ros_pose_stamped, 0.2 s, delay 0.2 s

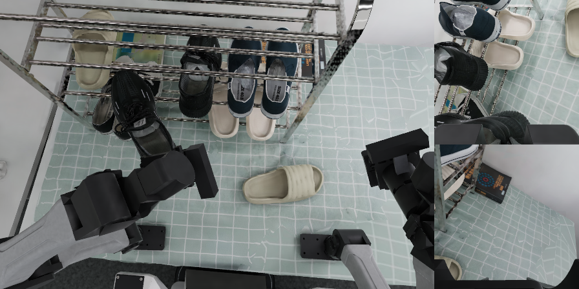R 204 -323 282, 81 -2 -59, 26 -88 40, 49. L 174 167 307, 61 -26 -75, -79 -32 -52, 9. Camera 23 48 915, 30 1 -96, 5 -100 0
right_pose: {position: {x: 0.2039, y: -0.3231, z: 0.2821}, orientation: {x: 0.864, y: 0.216, z: 0.438, w: 0.124}}
right_gripper: {position: 0.0487}
left_pose: {position: {x: 0.1738, y: 0.1665, z: 0.3071}, orientation: {x: -0.738, y: 0.576, z: -0.340, w: 0.090}}
left_gripper: {position: 0.0091}

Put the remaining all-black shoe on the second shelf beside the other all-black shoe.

right_pose: {position: {x: 0.2040, y: -0.3231, z: 0.2820}, orientation: {x: 0.864, y: 0.216, z: 0.437, w: 0.124}}
right_gripper: {position: 0.0491}
left_pose: {position: {x: 0.2005, y: 0.1740, z: 0.3044}, orientation: {x: -0.604, y: 0.712, z: -0.358, w: 0.004}}
left_gripper: {position: 0.0000}
